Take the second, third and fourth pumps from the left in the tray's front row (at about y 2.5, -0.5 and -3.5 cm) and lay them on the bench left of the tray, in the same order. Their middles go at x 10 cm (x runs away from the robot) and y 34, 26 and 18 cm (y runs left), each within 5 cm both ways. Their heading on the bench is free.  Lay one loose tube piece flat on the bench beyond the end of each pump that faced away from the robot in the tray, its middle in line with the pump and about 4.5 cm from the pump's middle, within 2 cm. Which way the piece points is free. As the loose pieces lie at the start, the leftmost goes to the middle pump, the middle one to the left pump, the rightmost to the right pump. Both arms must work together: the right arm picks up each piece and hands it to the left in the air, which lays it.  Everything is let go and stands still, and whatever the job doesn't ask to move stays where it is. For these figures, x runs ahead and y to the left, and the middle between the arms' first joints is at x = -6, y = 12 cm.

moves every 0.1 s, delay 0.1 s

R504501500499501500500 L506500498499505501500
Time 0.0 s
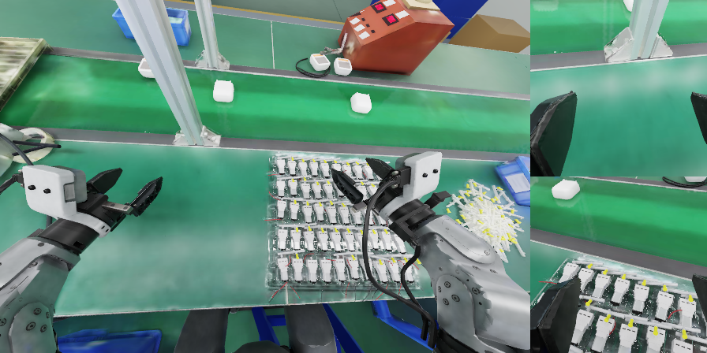C563 R547566292466531589593501536080e553556206 L445572285521532592598495480080e457561201

R508501499499502500500 L512499496498509503500
R516503498497504499500 L527498491495519506500
R522504497495506499500 L538497488493527509500
R530507496493508499500 L548498484491534511500
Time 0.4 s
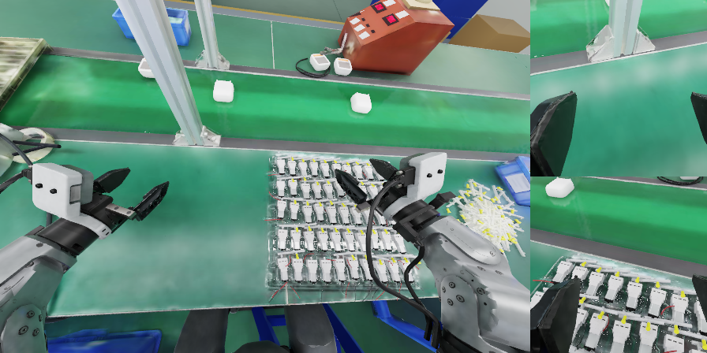C563 R551566292469534589595501532080e555556206 L452571282536538585592500461080e452559201

R537508495492510499500 L553499481490538512500
R544508495492511498500 L555499480489540512500
R547509494491512498500 L554500478489540513500
R548509493491513499500 L551502476491539514500
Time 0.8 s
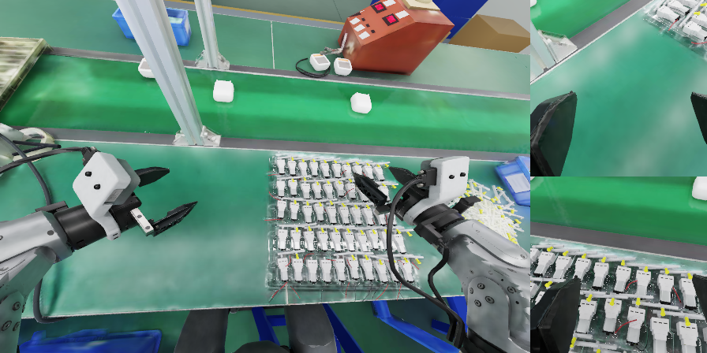C563 R565570290481544588598500520080e558554207 L471569277564554555562506422080e442555208

R549510491490514499500 L549504475492539515500
R548510486490514499500 L546506474495539517500
R548510483491514499500 L543508474497538518500
R545510477491514500493 L539511472499538519500
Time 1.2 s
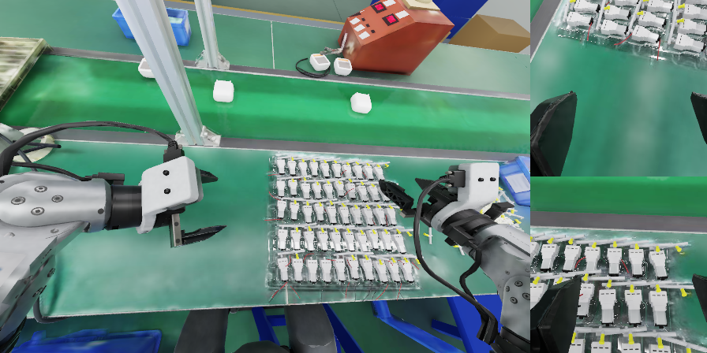C563 R581573286496554584600500505080e562552207 L490569269570569518515510402080e438549223

R544510473491514500493 L536512473501538520500
R540510468492514500491 L532514473504537521500
R538509466493514500494 L531515474506537520500
R534508463494513501491 L528516474508536520500
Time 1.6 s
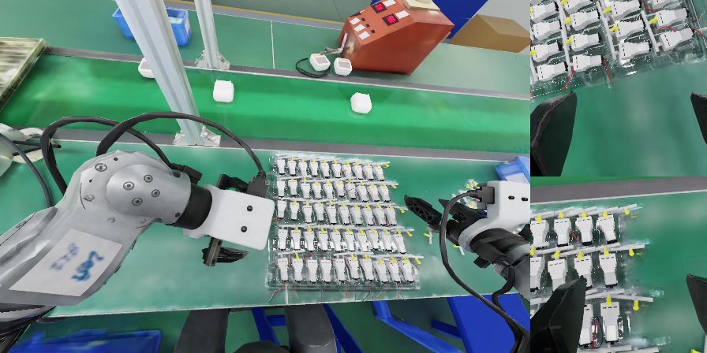C563 R593577277507562578600499491070e564551205 L502571261556582493471512405080e442544237

R531508461494513501493 L526516477510536519500e535479539
R530507459495513501490 L526515478512536519500e541475537
R529508459495513501493 L525515477511536519500
R527508462496512501492 L526515477511536519500
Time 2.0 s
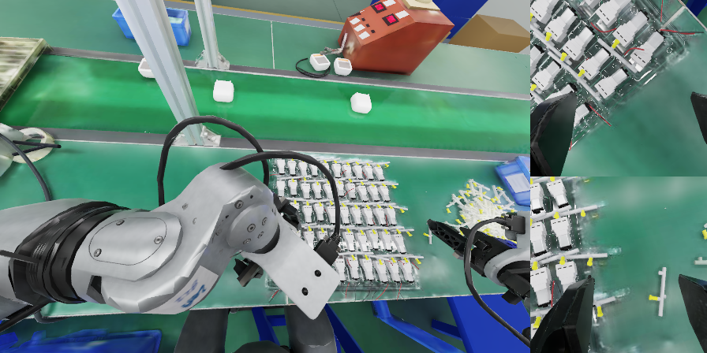C563 R604581262519569570597499475057e564549199 L515576250527595484424511436080e458537251

R526508464496511501495 L527515480511535518500
R520512475497508500500 L530514488511533513467
R515516484498506500500 L530514493509531510467e552479499
R511515493499503499500 L526511500506523505460e537481498
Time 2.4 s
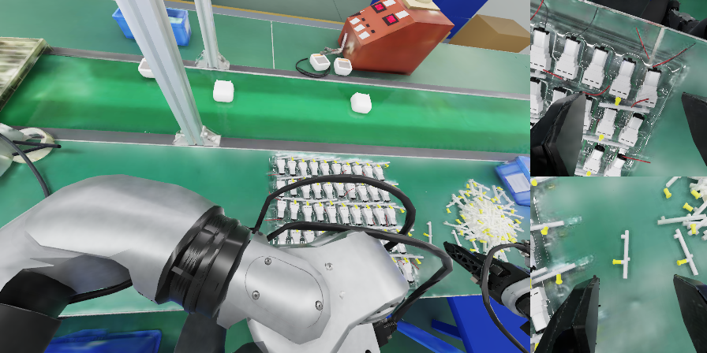C563 R610586254524571566594500466053e564548196 L526581242503599490402501478051e477532254

R508513496 L521508500501516502473
R506507497 L513504501499506500486
R505502496 L509499503
R504500496 L505496504
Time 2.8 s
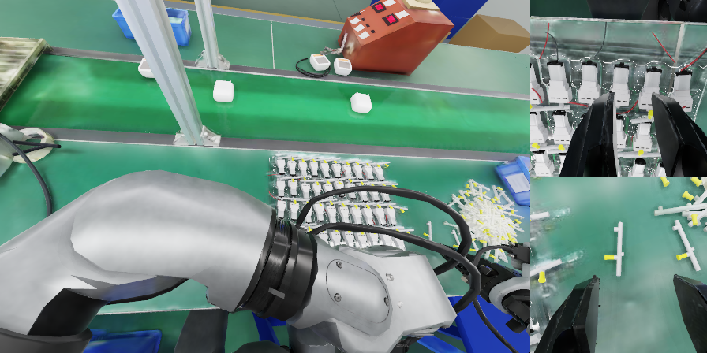C563 R610589254524571566594500466053e563549197 L531584241498600490400497493025e485529253

R504499496 L505496503
R504499496 L505495503
R504499496 L505496503
R504499497 L505496503
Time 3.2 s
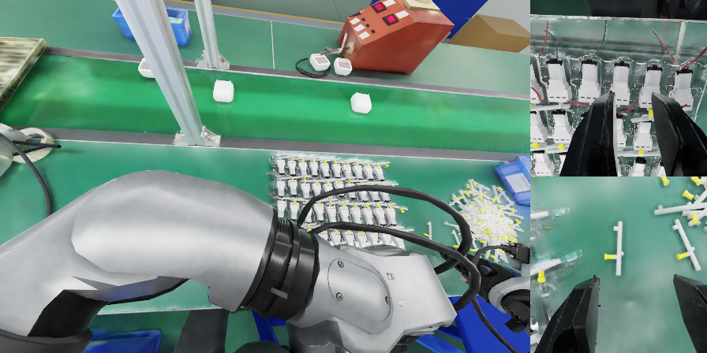C563 R610589254524571566594500466053e563549197 L531584241498600491400497493025e485528253

R504499497 L503497502
R503499498 L502498501
R502499499
hold
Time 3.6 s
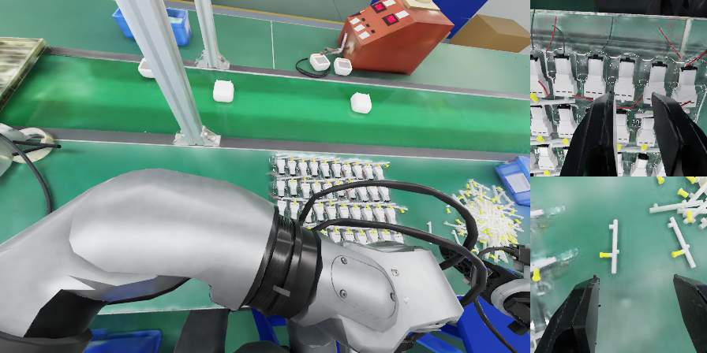C563 R611589253525572565594499465053e563549197 L532584242499600491400499492025e485528253

hold
hold
R500502507500504500488 L501505499500502500500
R499505514499507500488 L501510498500505500500
R498509524498511501477 L501518497500508500500
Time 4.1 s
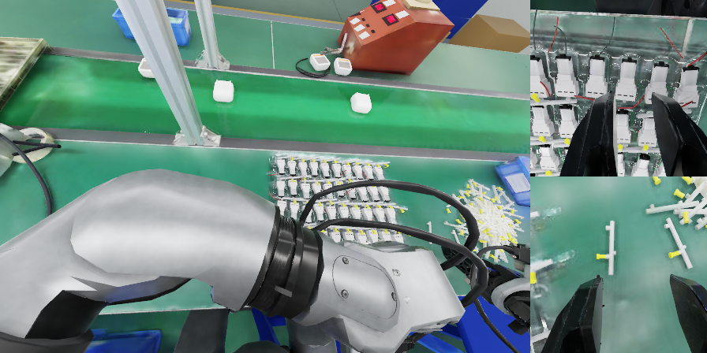C563 R612590255528571564592498461042e563550200 L532584241500600490400499494025e486529253

R497513529497513502482 L501523497500510500500
R498517526497511502485 L500522499501507500500
R499521519497509502493 L499520501501504501500
R499520510497504501500 L499515501
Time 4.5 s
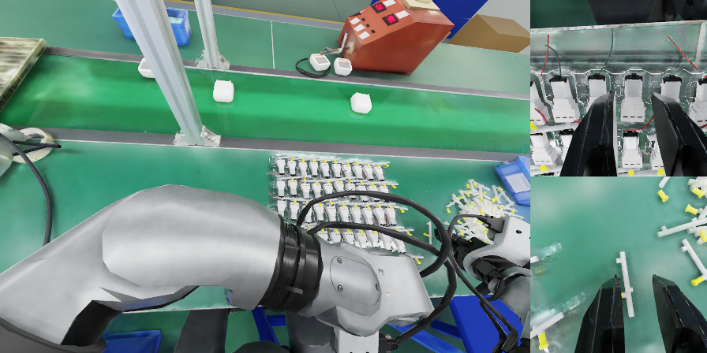C563 R613594264536573558586499448019e562553208 L533591240499599490400499502025e487531251

R498517507 L499511501
R497510504 L498507501
R497504506 L498504501
R496501506501498501481 L499503500501501500484
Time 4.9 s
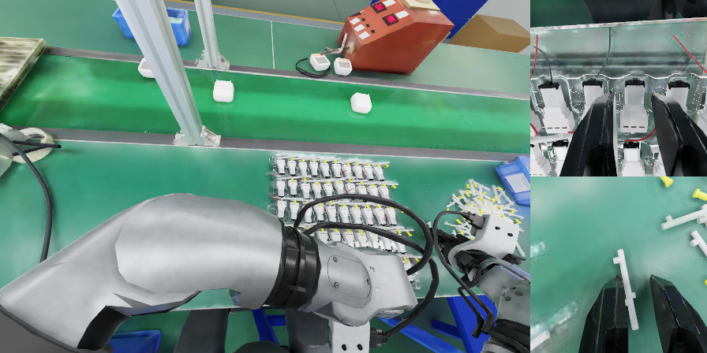C563 R613598265537574556585498447019e562553211 L533594240498599490400499502025e487532251

R495501505500499501481 L499502500501501500484
R495501504500499501494 L499502500501501500492
R495501505 L499502500500501500492
R496501505 L499502500500501500492
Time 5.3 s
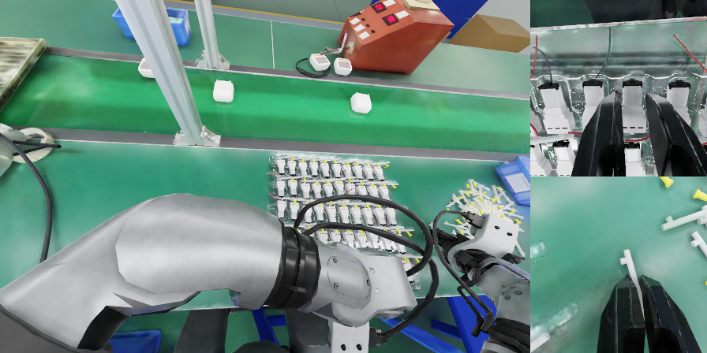C563 R613598265537574556585498447005e562553211 L533594240499600490400499503017e487532251

R496501503 L499502500
R497490500 L499491500
R497479499 L499481500
R498470498 L499471499
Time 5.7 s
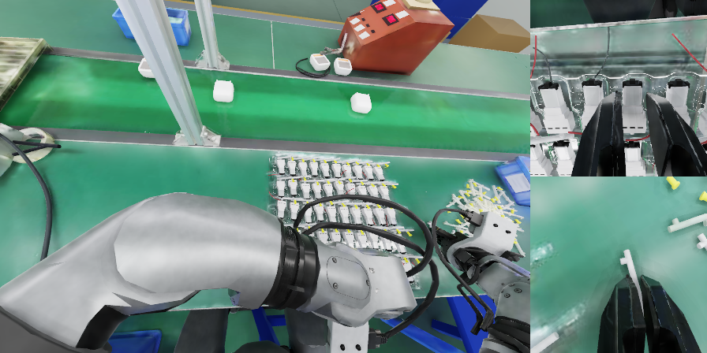C563 R612596265536575556585498448005e562553211 L532592241498600492400499504017e487531251

R500466498 L501468498
R502476499 L501478497
R502488499 L501489497e501490503
R502496499 L501495499e502493502
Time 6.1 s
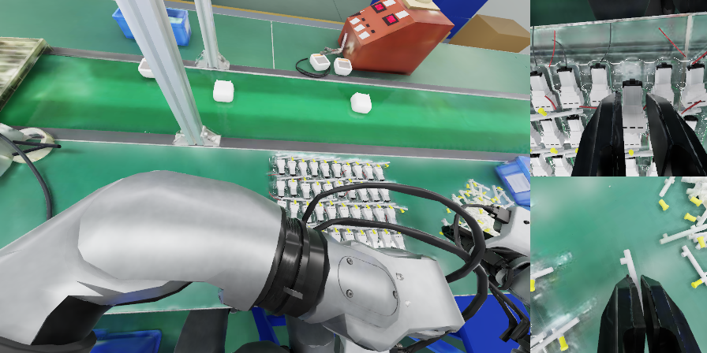C563 R611588265536575556585498448005e563552210 L533584241499600491400499504017e486528253

R503496500 L500497500
R503496500
R503496500
R503497500
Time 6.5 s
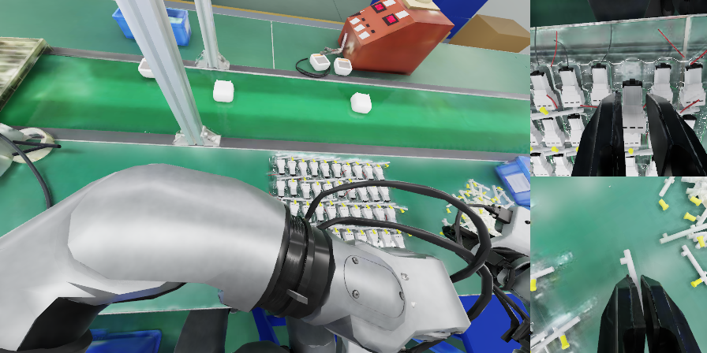C563 R611588265536575556585498448005e563552210 L533584240499600491400499504017e487526253

R502498499
R501499499
hold
hold
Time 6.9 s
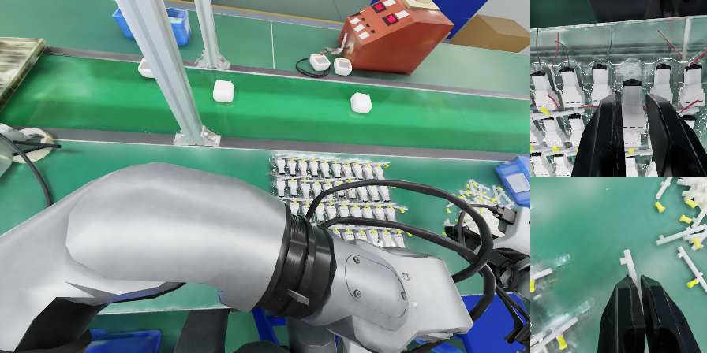C563 R612587265536574556585498448005e564552210 L533584240499600490400499504017e485526254

hold
R493497506501495499496 L492500501
R486494511502490499496 L483500502500499500490
R470488524504478499496 L465500503500498500490
R458482534506470499496 L451501502
R442480536506463499496 L437501502500498500490
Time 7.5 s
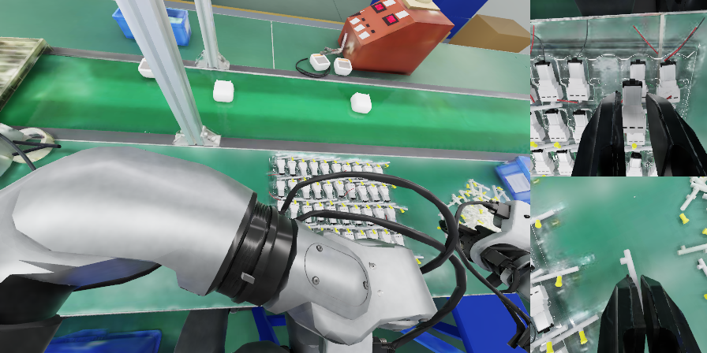C563 R606584270527572564592499462005e564551208 L524583242499599490400499500017e478525256

R431481533506461499496 L432501501
R423486520504463499496 L429501500500500499490
R419490511502466499496 L429501499500501499490
R417493500500470499496 L429501498499501499490
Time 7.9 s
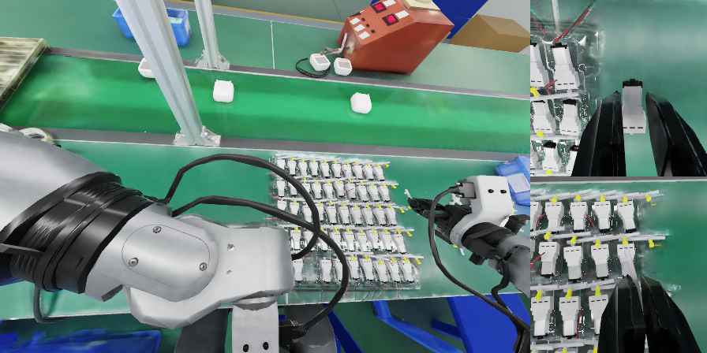C563 R579577280494568573599497510005e566550206 L495583246499600491400499493017e451520254

R416497493498473500496 L429501498499502500490
R417499487497476500496 L432504497498502500490
R419501484496478499496 L435507497498503500490
R421502482496479499496 L457519496498503500490
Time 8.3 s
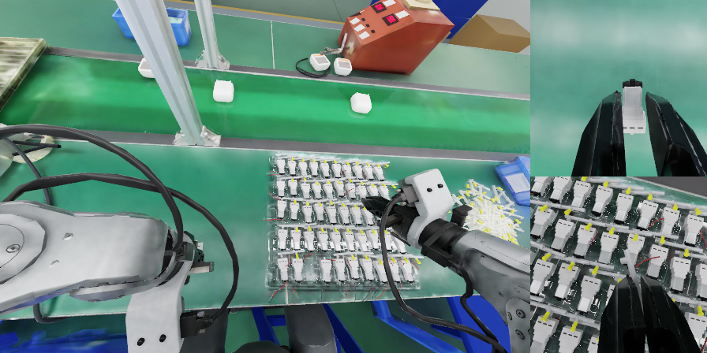C563 R550576276472570566591498541005e564551205 L471583248501600492401500489017e433513243

R421503481496479498496 L477528495498503501490
R421504481496476498496 L492527494498502501490
R420505479496473499496 L494519498
R426508479497470499496 L495511498
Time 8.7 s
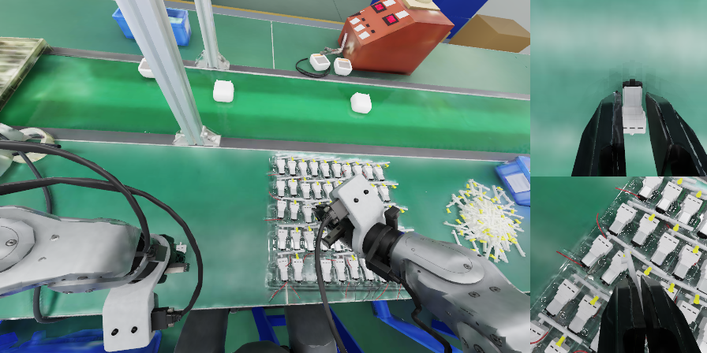C563 R523576270456572553575498566005e561553212 L466591247501600491400500492017e430513239

R431509479497467499496 L496506497
R448509484498473499496 L496504497499500501514
R461508487498479500496 L496503496498500501514
R478505491498489501496 L496503496498501501510
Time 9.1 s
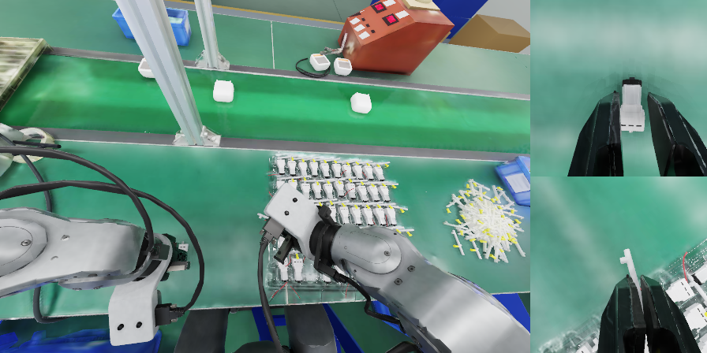C563 R504578265442574535550498587005e559554222 L466592248501600492400500491028e430514239

R489502496499495501496 L497503495
R495500498 L498493496e496499494
R495500499 L498484498e494494491
R496500500 L506471503495493496500
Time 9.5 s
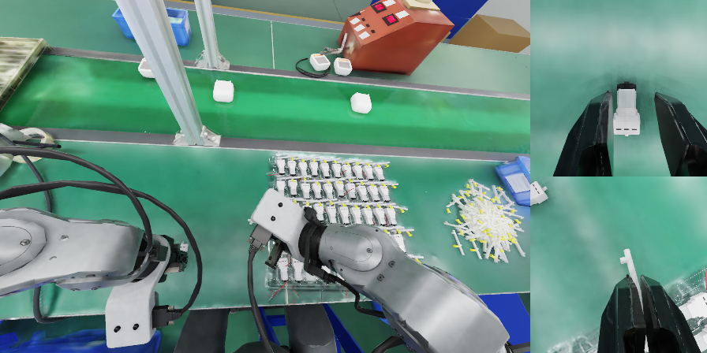C563 R502579264441574532547499588005e559554223 L465591247500600490400499492029e430514239

R496499500e502498505 L513464508489485491500
R497499500e502498505 L519470513482475486500
R498499500 L523479517478469483500
L526484521477466481500
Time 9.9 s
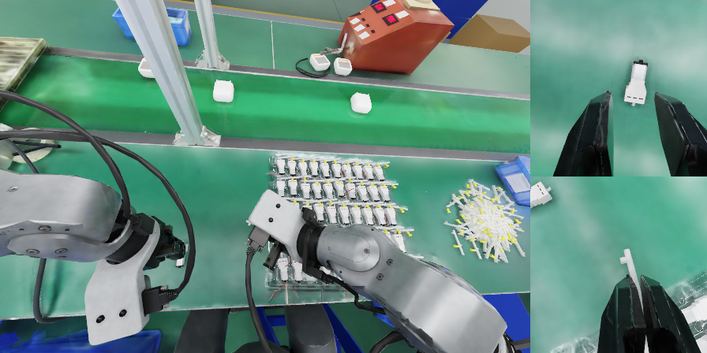C563 R501579263440574531546500589005e559553224 L469581251515596476405507468029e430510238

L527483524477464480500
L527482526477464479500
L527481528478464479500
L527480530479464480500
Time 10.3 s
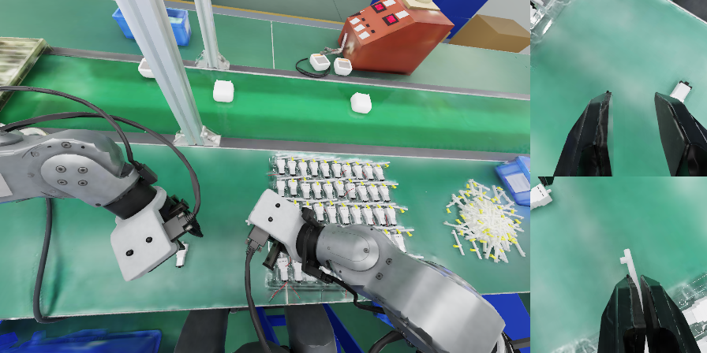C563 R501579264440574532546499589005e559553224 L477577257548580463429510430029e432514242

L526480531479464480500
L527485529481466481500e502519500
L528490528482468483500e502519499
L524499519490479489493
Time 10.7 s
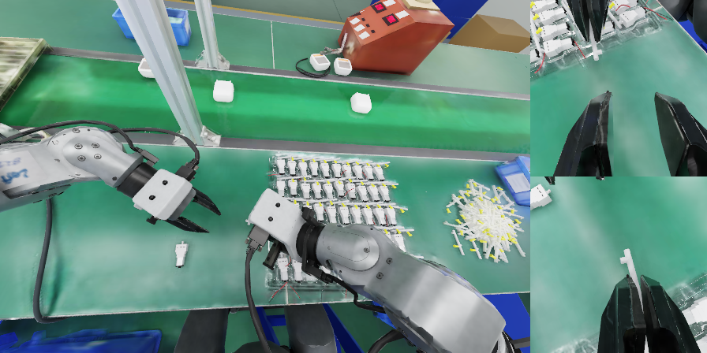C563 R501579264440574532546499589005e559553224 L486574264576558470463499407029e434520243

Re504497504 L520505513497489494493
Re504497504 L510504507501496498500
L504500506501497499500
L500497506
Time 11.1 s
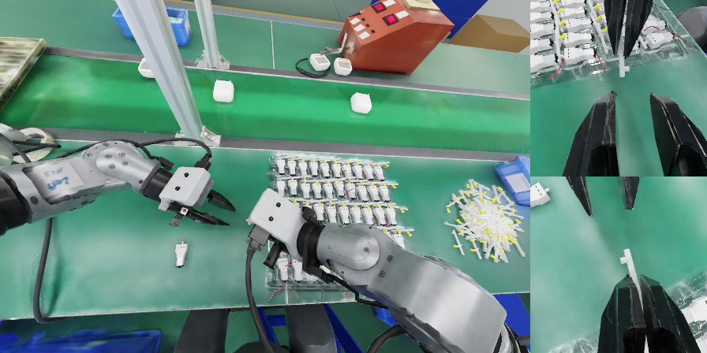C563 R501579264440574532546499589005e560552225 L491576266581553474471497404023e435524244

L500497505
L500497505
L500497505
L500497504
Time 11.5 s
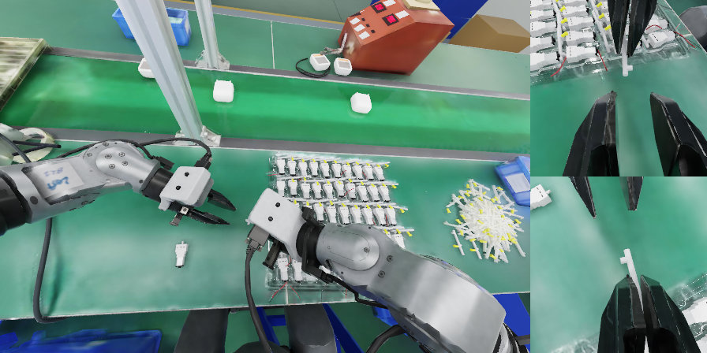C563 R501579264440574532546499589005e560552225 L491577267581553475472497404023e435524244

L501497504
L501498503
L500498502
hold
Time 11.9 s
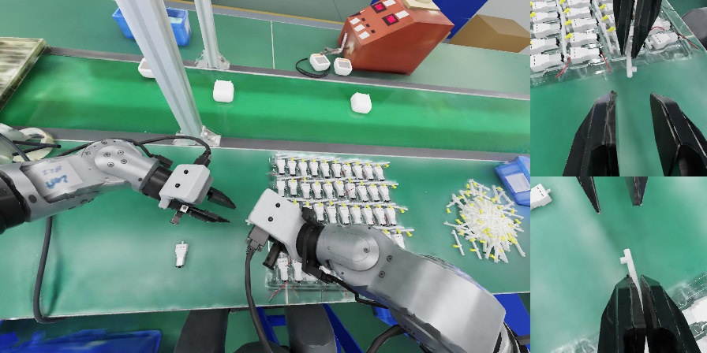C563 R501579264440574532546499589005e560552225 L491576268581553476473498404023e435524244

hold
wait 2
L507504498500502498500
L514507496499504496500
L520511494499505495500
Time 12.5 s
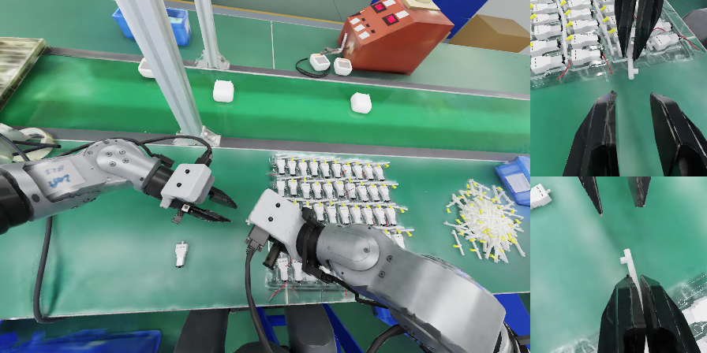C563 R501579264440574532546499589005e560552225 L493577267582551474471498404023e437526244

L521512494498505495500
L518511495499503497500
L514509496
L507506497500501500491
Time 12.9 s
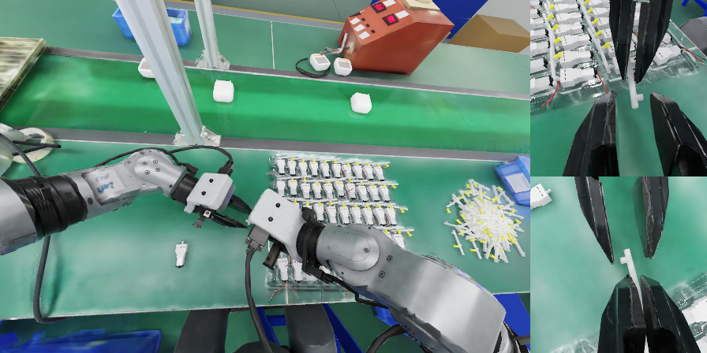C563 R501579264440574532546499589005e560552225 L500580266583547470467499406023e441530246

L503505496500501500491
L500505496500501501481
L500503497500501501485
R498500498 L499503498500501501495
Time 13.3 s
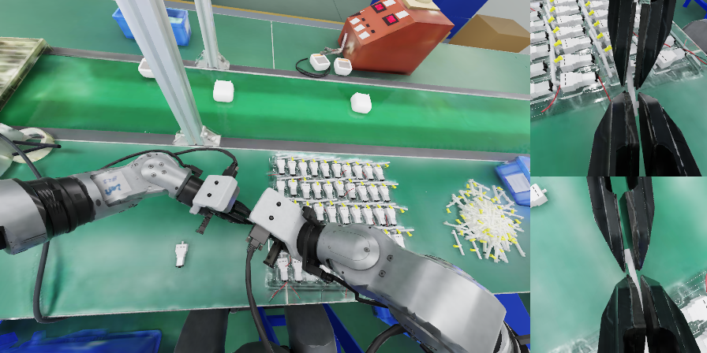C563 R501579264441574533547498588005e560552225 L501580265583546470467499406005e441531247

R498500498 L499503498
R498500498 L499503498
R499500498 L500502498
L500502498
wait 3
R499499500500500500514
R499499500500500500514
R500499501501500500510
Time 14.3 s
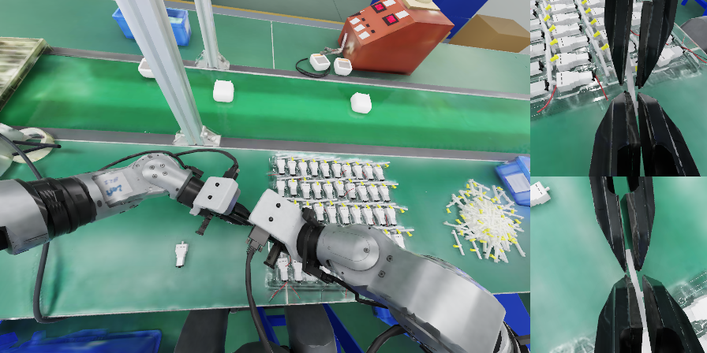C563 R500579264439573531546500589016e560552225 L501582265582548469466498406005e442531247

R503502502 L501497501
R502501501 L501497501
R502502501 L501497501
R502502500 L501498501
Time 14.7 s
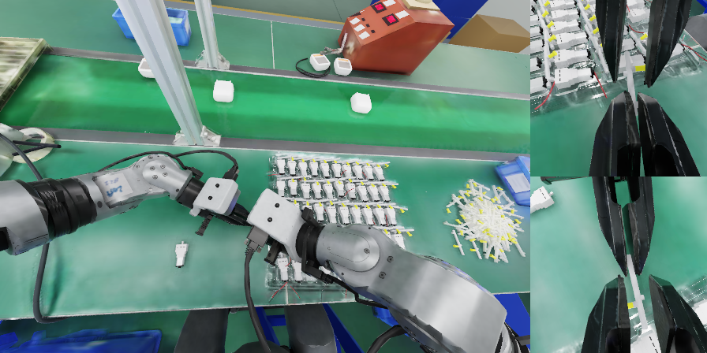C563 R501579264440573532546499589017e560552225 L501582265582548469466498406005e441531247

R506495497 L493494503
R511488494 L485491506500499499496
R530484499501507500500 L465495503500489503496
R546485504502513501500 L450501499501480507496
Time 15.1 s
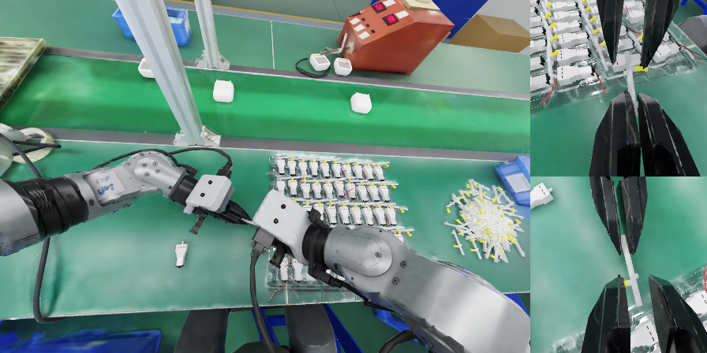C563 R505576263441574533548499588017e563551221 L495580266583548473470498405005e437528243

R562490514504520502500 L437507490500473511496
R567491523507524504500e527479454 L435513483499471512496
R572492530509527504500e518480457 L433516483499470512496
R574493531509528504500 L434518486500470512496
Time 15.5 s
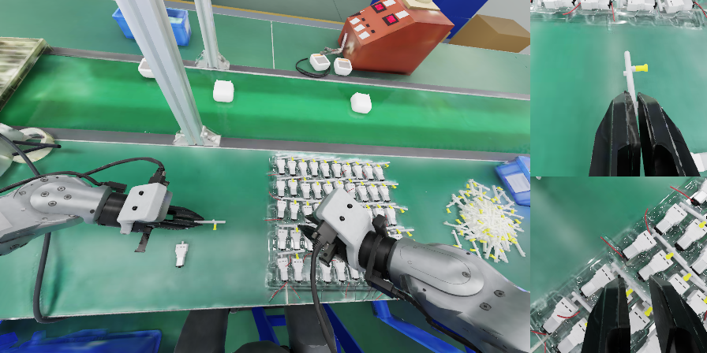C563 R529576267452572550570498571017e570546208 L469583263580560505509497400005e426521232

R575493531509529504500 L459523490500482508496
R577494529508529503500 L478529493500491504496
R579496526507529502500 L491526496500497502496e502520499
R581498522506529502500 L491520497e502516497
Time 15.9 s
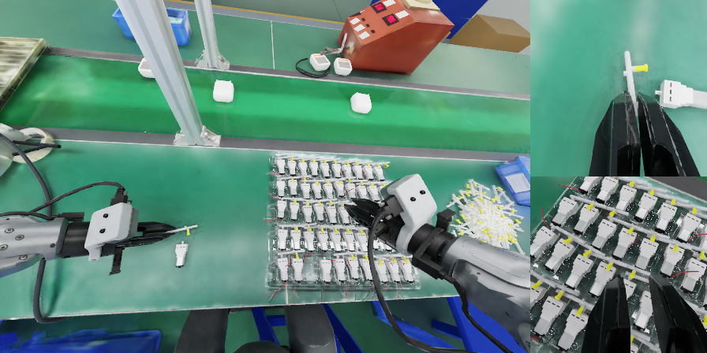C563 R554575277470565569590497543017e571544201 L460591260574564518526498403005e424522226

R583500515505530502500 L494509499
R584500510504531502500 L496505500
R583502497501530502500 L496503496499501502514
R582505487499530502500 L496504495498501502509
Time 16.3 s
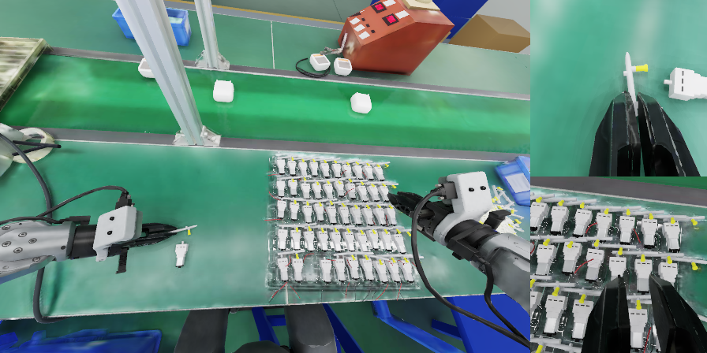C563 R578576281491563577599498513017e570545202 L459592262574564520527500404006e424525225

R577507472497528501500 L497504495498501502505
R573507463496526501500 L496504495
R567507453494524501500 L497503496
R563507448493522501500 L498502497
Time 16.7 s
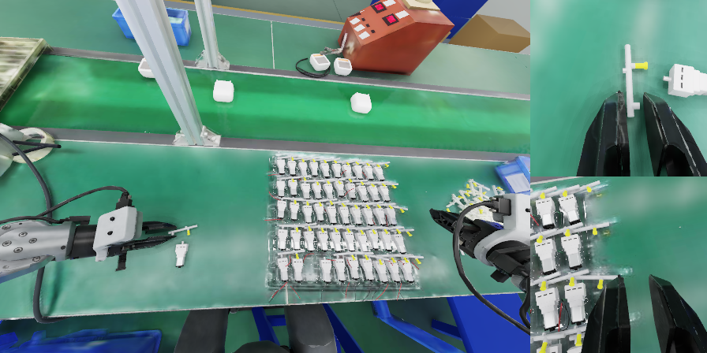C563 R606581269517568571597500477017e571544201 L459593261573565519526499403013e424525225

R556510451493519501500 L498502497
R552513456493517501500 L498502497
R535516473496511500500 L498501498
R521518488498506499500 L499501498
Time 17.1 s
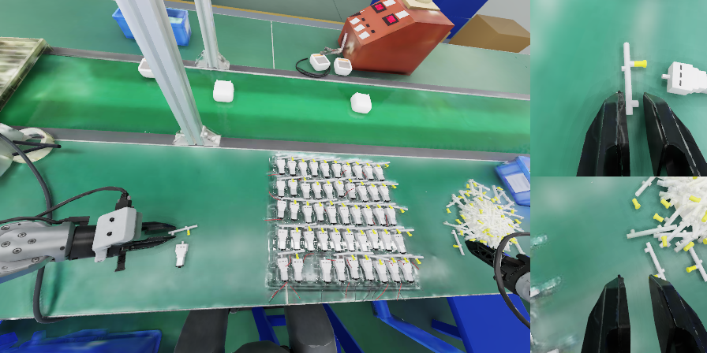C563 R622587255528574561591501458017e573542200 L458593261573565519526499403013e424524225

R510510498500502498500 L499501499
R506505497
R505499497
R504498497
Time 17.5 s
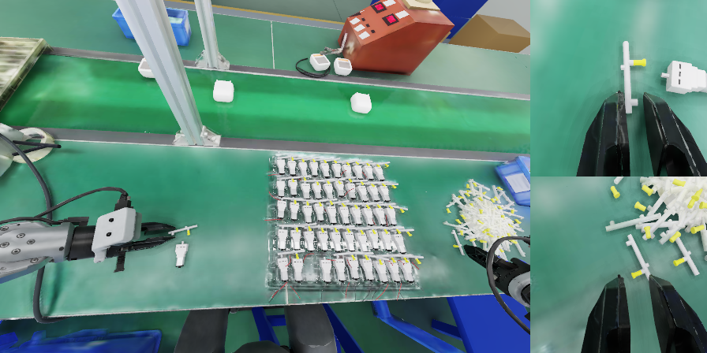C563 R623591255529574560590500456017e573542202 L458593261573565519526499403013e424524225

R504497497
R504496498
R504496499
R503497499
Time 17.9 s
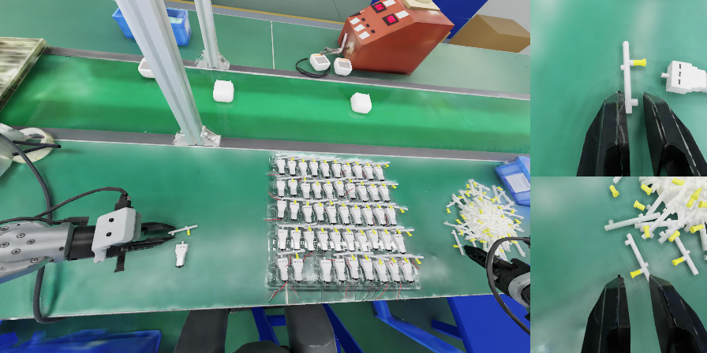C563 R624590255529574561590500456017e574542202 L458593261573565519526499403013e424524225

R502498499
R502498499
hold
hold
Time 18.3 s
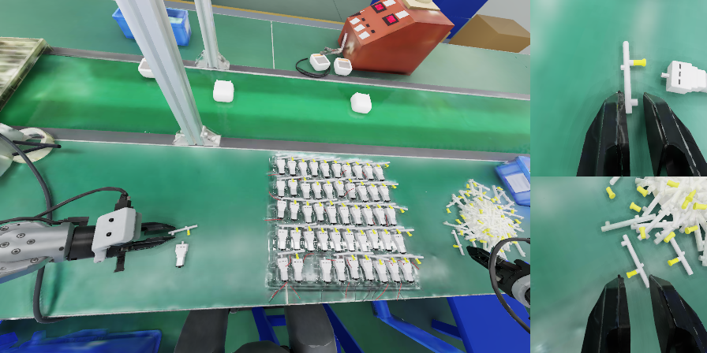C563 R624590254530574560590499456017e574542202 L458593261573565519526499403013e424524225

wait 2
R503505507498502501500 L499491499
R506511514496503502500 L497482499
R509520517494504503500 L507470495503508503500
R510525514493504503500 L521461494507516505500
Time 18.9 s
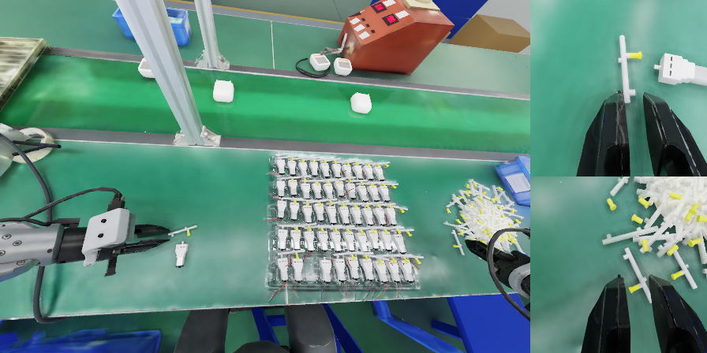C563 R626592260530575559589500454017e575541209 L456589260571568517525498403013e423520224

R507525506494503502500 L541472487510528510500
R503524499495501501500 L555487483511536514500
R500516495496500500500 L562496482513541517500
R499509496 L561497483514541519500
